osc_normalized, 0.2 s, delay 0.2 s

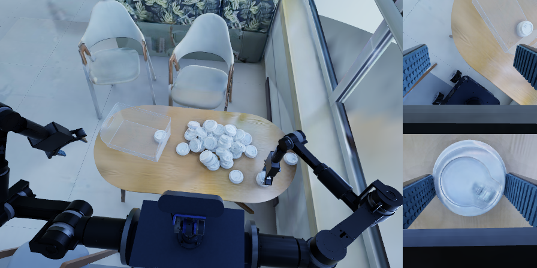R 430 -350 43, -1 0 -100, -100 3 1, 73. L 308 497 426, 31 -1 -95, 61 -76 21, 84. Camera -133 -24 1296, 54 3 -84, 9 -100 3

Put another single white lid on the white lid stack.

[-0.005, 0.000, 0.000, 0.000, 0.000, 0.000, -1.00, 0.000, 0.000, 0.000, 0.000, 0.000, 0.000, -1.00]
